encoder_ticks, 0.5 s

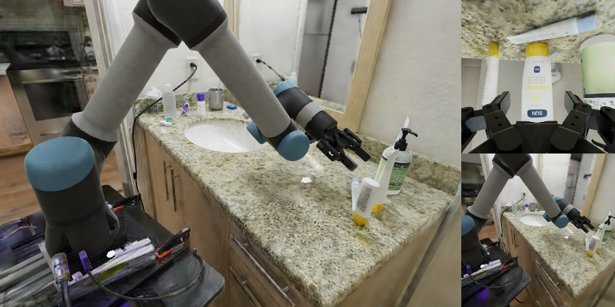R joints -213 -53 104 -182 -144 -137, 531 -420 110, -12 -89 -44, 99 -13 -1, 70. Camera -109 -546 407, 67 59 -45, 66 -75 2
-373,1449,3230,-24,409,486,70

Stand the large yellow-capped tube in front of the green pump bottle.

-304,1347,3248,142,367,584,85
